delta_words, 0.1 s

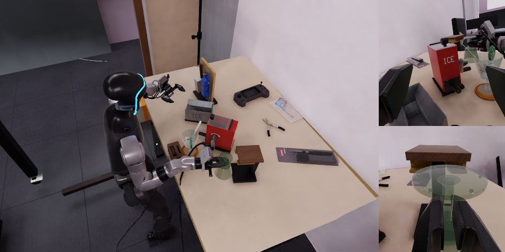R 154 836 498, 100 -2 6, 6 -1 -100, 11. L -57 784 846, 71 -19 -68, -65 19 -73, 81. Camera 965, 0 77 64, 100 0 0

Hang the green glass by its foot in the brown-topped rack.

R left 1 down 6 away 4 ccw 1 tipleft 1 close 11 L right 0 open 1
